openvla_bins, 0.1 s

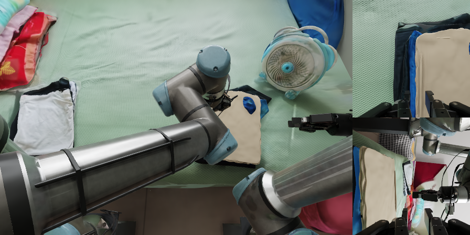R 404 17 675, -98 -5 18, -15 -34 -93, 29. L 121 -25 724, 12 33 93, 99 5 -15, 28. Camera 814, -1 -45 -89

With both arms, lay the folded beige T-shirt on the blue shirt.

128 128 128 128 128 128 87 125 126 125 128 128 128 85
